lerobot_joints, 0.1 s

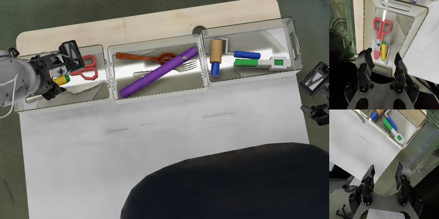R joints 0 10 -28 -123 -26 -5 30, 300 -338 197, 40 29 -87, 60 -80 0, 60. L joints -13 -56 60 -77 22 -17 -7, 468 271 123, 22 -23 -95, -96 -23 -17, 59. Camera 187 34 1117, 16 -2 -99, -15 -99 0
{"right_j1.pos": -0.2, "right_j2.pos": 9.9, "right_j3.pos": -28.1, "right_j4.pos": -123.5, "right_j5.pos": -25.6, "right_j6.pos": -4.9, "right_j7.pos": 30.0, "right_grip.pos": 50, "left_j1.pos": -12.8, "left_j2.pos": -56.2, "left_j3.pos": 59.8, "left_j4.pos": -77.2, "left_j5.pos": 21.9, "left_j6.pos": -17.1, "left_j7.pos": -6.8, "left_grip.pos": 49}

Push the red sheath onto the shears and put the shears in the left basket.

{"right_j1.pos": -0.1, "right_j2.pos": 9.5, "right_j3.pos": -28.1, "right_j4.pos": -123.0, "right_j5.pos": -24.7, "right_j6.pos": -4.2, "right_j7.pos": 31.0, "right_grip.pos": 50, "left_j1.pos": -15.9, "left_j2.pos": -50.9, "left_j3.pos": 60.6, "left_j4.pos": -85.0, "left_j5.pos": 20.1, "left_j6.pos": -12.9, "left_j7.pos": -8.5, "left_grip.pos": 49}
